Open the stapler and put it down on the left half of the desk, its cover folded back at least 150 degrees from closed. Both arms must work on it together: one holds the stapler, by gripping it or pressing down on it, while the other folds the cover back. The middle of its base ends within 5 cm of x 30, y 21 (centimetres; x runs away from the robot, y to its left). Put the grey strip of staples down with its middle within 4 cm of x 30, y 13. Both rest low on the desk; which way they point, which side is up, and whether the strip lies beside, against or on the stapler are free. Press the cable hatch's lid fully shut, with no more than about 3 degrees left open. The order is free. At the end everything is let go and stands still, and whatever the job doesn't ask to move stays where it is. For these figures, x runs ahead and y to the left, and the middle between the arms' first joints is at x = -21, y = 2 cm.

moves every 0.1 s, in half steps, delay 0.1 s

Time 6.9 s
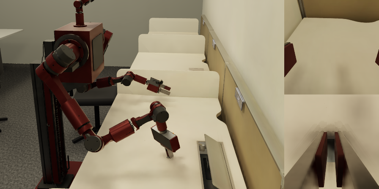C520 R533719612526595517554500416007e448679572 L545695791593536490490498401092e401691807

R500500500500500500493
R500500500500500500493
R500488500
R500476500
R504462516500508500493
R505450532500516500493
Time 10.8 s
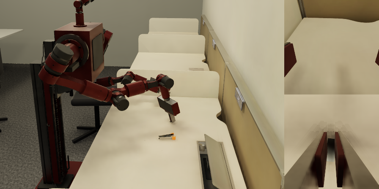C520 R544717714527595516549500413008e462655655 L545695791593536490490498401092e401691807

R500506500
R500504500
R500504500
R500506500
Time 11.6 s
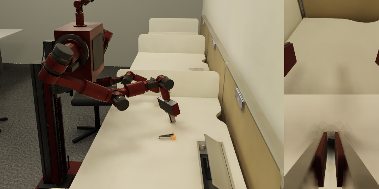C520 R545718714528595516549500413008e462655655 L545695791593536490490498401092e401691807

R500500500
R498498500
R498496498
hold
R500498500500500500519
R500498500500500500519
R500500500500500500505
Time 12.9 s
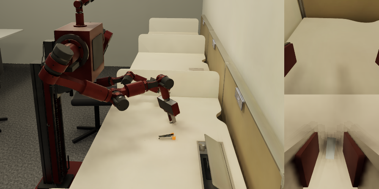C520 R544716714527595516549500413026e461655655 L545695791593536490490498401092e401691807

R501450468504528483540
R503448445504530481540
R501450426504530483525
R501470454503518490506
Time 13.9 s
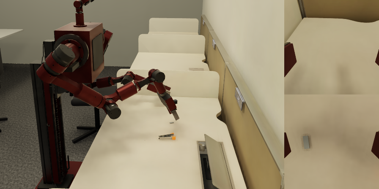C520 R545703701543590510526498404091e452666652 L545695791593536490490498401092e401691807

R517518386507524489500e465552453
R511524348505530485500e450566439
R498524333502530484500e439566434
R489520352499526486500e444552443
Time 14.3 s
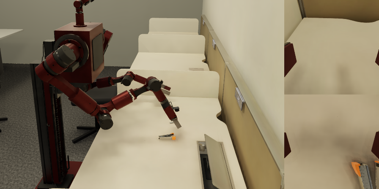C520 R548706676553585505509500400091e445675643 L545695791593536490490498401092e401691807

R489508407499516492500e462530466
R494504462500506498500e486512485
R499502492
hold
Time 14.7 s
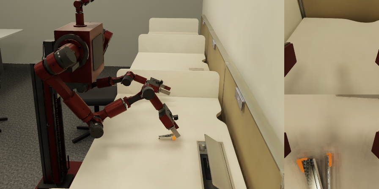C520 R546708658557582499498500400091e438682636 L545695791593536490490498401092e401691807

hold
hold
R498508502500498500460
R496514502500498500460
R496508500500500500460
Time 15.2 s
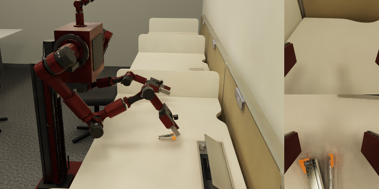C520 R546708659557582500499500400061e437682636 L545695791593536490490498401092e401691807

R496508500500500500462
R496512500500498500481
R496510500500498500494
R498510500
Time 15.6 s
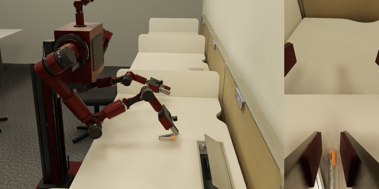C520 R545711659557582500500500400019e436683636 L545695791593536490490498401092e401691807

R498510500
R498506500
R498506500
R496508500
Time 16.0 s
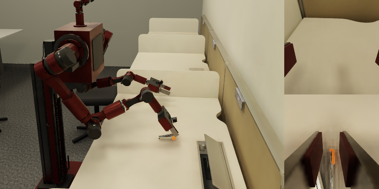C520 R545712659557582500500500400018e435683635 L545695791593536490490498401092e401691807

R496508500
R498506500
R498506498
R498506498
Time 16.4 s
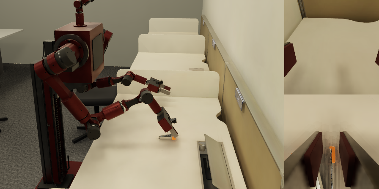C520 R544714659557582500500500400018e434683635 L545695791593536490490498401092e401691807

R498504500
R498504500
R498506500
R498506500
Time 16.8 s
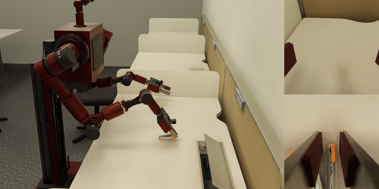C520 R544715659557582500500500400018e433684635 L545695791593536490490498401092e401691807

R498506500
R498506500500500500495
R498506500500500500495
R498506500
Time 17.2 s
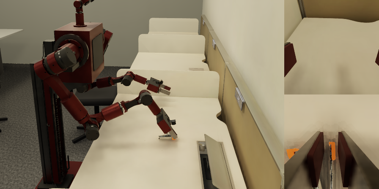C520 R543716659557582500500500400015e432684634 L545695791593536490490498401092e401691807

R498504500
hold
hold
hold
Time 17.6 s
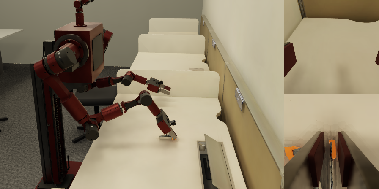C520 R543717659557582500500500400014e432684634 L545695791593536490490498401092e401691807

hold
R500500498500500500486
R500500500500500500486
hold
hold
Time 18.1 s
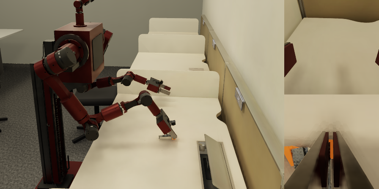C520 R543717659557582500500500400004e432684634 L545695791593536490490498401092e401691807

hold
R500482500 L506482477493504507460
R502462502 L512464457487508513460
R510458519504498502497 L515456452485508514483
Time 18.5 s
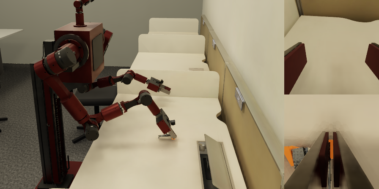C520 R543715659557582500500500400004e433684635 L545694788591539487488494401062e405692808

R515458535506498501497 L515458450485508514495
R523452550510498503497 L519454446483508514500
R530450563513496505497 L521448444481508514500
R533446569513496505497 L518446440481510516500
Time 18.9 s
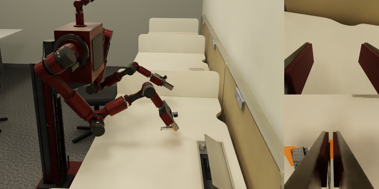C520 R547705667555583506502505400004e440679640 L549684777585547476484480403052e422693808

R533446571515496507497 L520446440483510516500
R533446571515496505497 L520444440483510516500
R533446569515496505497 L520444440481510516500
R533446569515494505497 L520442440481510514500
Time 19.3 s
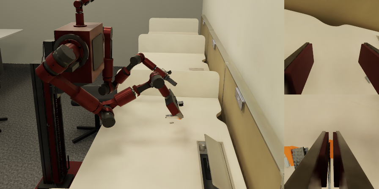C520 R554694682551584516504516401004e451669647 L552673764576553464481465408052e444692805

R533448569513494505497 L520444440481510514500
R518468540506498503497 L513466467489506509500
R505490510 L503488492
hold
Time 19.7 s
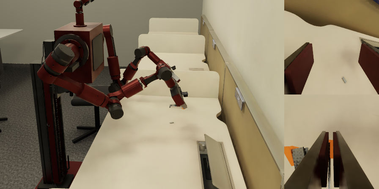C520 R559686693549584524507523403004e459661651 L555664755570555454479454414052e460688801

hold
hold
L502506496500502502500e500500500
L506520481499506506500e504498496
L508536463495510513500e509496489
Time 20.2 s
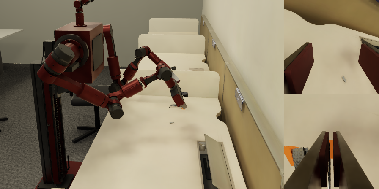C520 R559686693548584524506523403004e459661651 L555666754568556453479454414052e460687800

L511548449490514521500e514494483
L510558437485516528500e520490478
L507560427479518530500e522490476
L502556419473520535500e526488473
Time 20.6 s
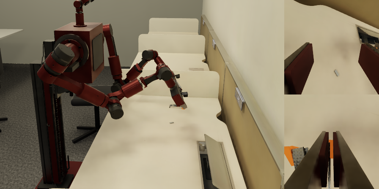C520 R559686693548584524506523403004e459661651 L557678742552562441479442421052e464686796

L498544416469520535500e527484471
L494532416463518536500e527484469
L492516418459516536500e525484469
L493496424457514534500e525482471
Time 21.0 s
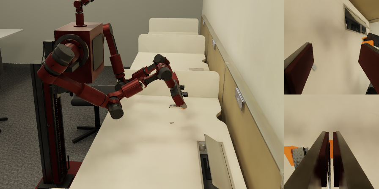C520 R559686693548584524506523403004e459661651 L556687724526555421489420441052e469683790

L493484432459512530500e524482474
L498478444463508528500e520484476
L500476456468506523500e516488480
L501478468476504516500e511490485
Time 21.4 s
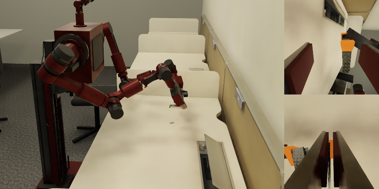C520 R559686693548584524506523403004e459661651 L555684711509534406505406467052e473680785

L500484482485502508500e505496491
L501494494494500503500e500500496
hold
hold
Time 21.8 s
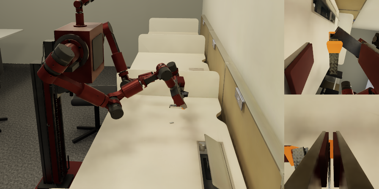C520 R559686693548584524506523403004e459661651 L556682708506525403510404476052e475679783

hold
hold
L499502490500500500485
L500506480500500500485
L500506476500500500495
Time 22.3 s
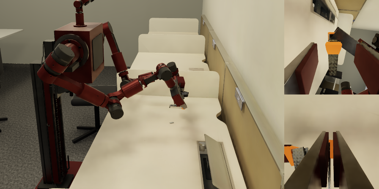C520 R559686693548584524506523403004e459661651 L556682706506525403510403476040e475678782

L500506478
L500508476500500498493
L502506476500500498493
L501502486500500500481
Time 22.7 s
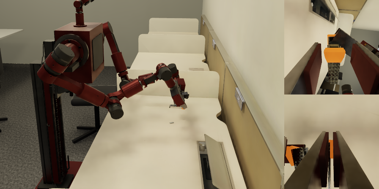C520 R559686693548584524506523403004e459661651 L556683701506525403510403476033e474678780

L499500494500500500482
L500500496500500500494
L500502498500500500494
L495498509500498500494
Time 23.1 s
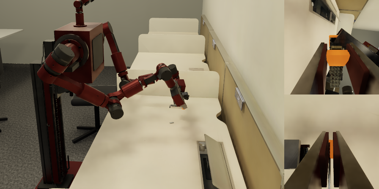C520 R559686693548584523506523403004e459661651 L556684700507525403510404476020e474678779

L488494517500494498504
L484494522500494498500
L484494522502494498500
L480496518502494498500
